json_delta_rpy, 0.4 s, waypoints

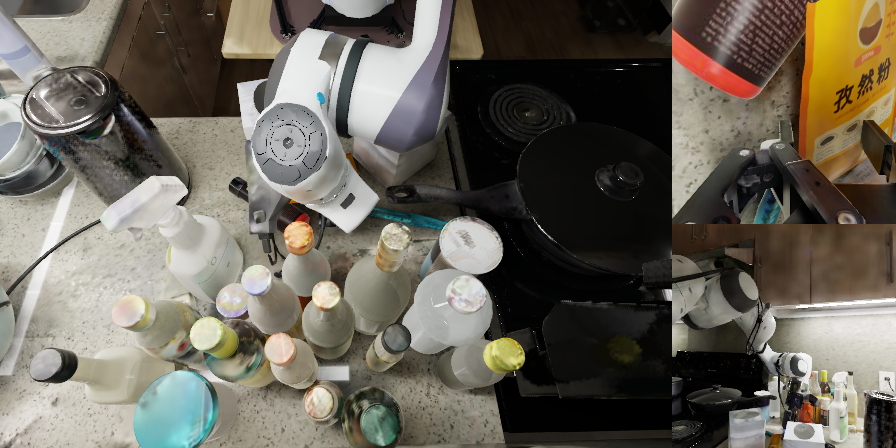R 587 -64 28, -42 9 -90, -91 -8 41, 55. Camera 936 -54 592, -45 0 -90, 0 100 0

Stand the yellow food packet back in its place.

{"arm": {"position": {"x": -2.6, "y": -0.6, "z": 0.3}, "rotation": {"roll": -0.5, "pitch": 0.2, "yaw": 0.1}}}
